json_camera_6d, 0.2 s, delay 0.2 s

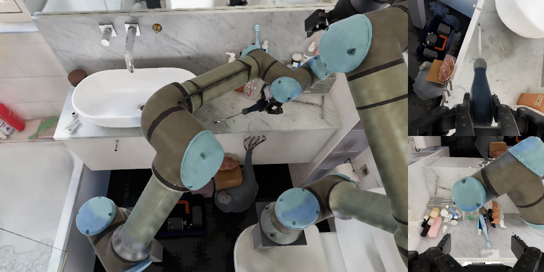R 324 -276 667, -2 2 100, -100 5 -2, 88. L 237 -126 1019, -37 26 89, -29 -94 15, 34. Camera 959, -1 -52 -85
{"right": {"position": [0.324, -0.276, 0.667], "rotation": [0.049, 0.999, -0.016, -0.999, 0.049, -0.023], "gripper": 0.088}, "left": {"position": [0.237, -0.126, 1.019], "rotation": [-0.881, 0.206, -0.425, -0.294, -0.944, 0.153], "gripper": 0.034}}

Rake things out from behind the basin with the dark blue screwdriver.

{"right": {"position": [0.324, -0.276, 0.667], "rotation": [0.049, 0.999, -0.016, -0.999, 0.048, -0.023], "gripper": 0.088}, "left": {"position": [0.237, -0.129, 1.013], "rotation": [-0.878, 0.236, -0.418, -0.318, -0.938, 0.139], "gripper": 0.000}}
